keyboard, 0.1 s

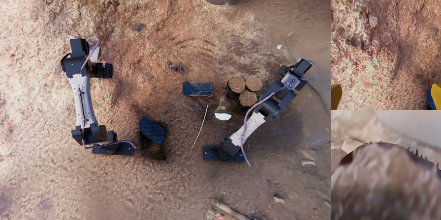R 682 1159 653, 43 77 47, 75 -1 -66, 94. L -296 919 553, 4 89 46, 100 -1 -7, 94. Camera 1227, 0 93 37, 100 0 0

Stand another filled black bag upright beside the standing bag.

R> a1 s1
